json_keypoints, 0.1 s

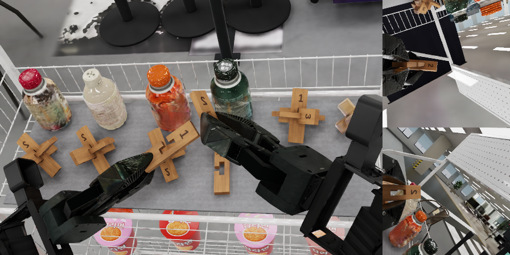R 540 -72 201, 62 78 -4, 55 -47 -68, 24. L 500 24 159, 45 -82 36, -42 16 89, 8. Camera 151 -202 733, 56 24 -79, 14 -97 -19
{"right": {"points": [465.4, -166.5, 206.4, 527.5, -61.9, 216.5, 552.0, -82.9, 186.3]}, "left": {"points": [445.5, 121.9, 115.9, 493.7, 26.1, 171.5, 505.4, 21.7, 146.7]}}

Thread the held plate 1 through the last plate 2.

{"right": {"points": [462.9, -159.3, 204.2, 530.8, -59.9, 207.3, 542.1, -69.3, 193.6]}, "left": {"points": [445.4, 121.8, 116.0, 495.2, 25.3, 168.1, 503.7, 22.1, 150.2]}}
